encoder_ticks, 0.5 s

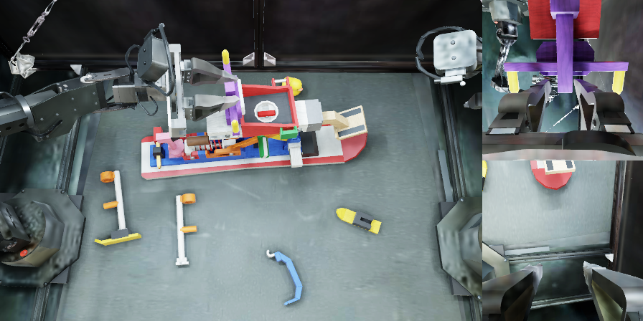R joints -58 -28 17 0 89 -56, 207 -332 286, 19 9 -98, 98 -2 19, 39. L joints 39 -9 36 -116 34 126, 206 42 278, 13 -98 -15, 99 13 1, 30. Camera -127 -7 849, 35 5 -94, 3 -100 -4
1393,1726,2238,2050,3060,1410,39,2491,1945,2459,730,2430,3485,30

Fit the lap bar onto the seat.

1393,1726,2238,2050,3060,1410,39,2581,1835,2527,875,2519,3375,31
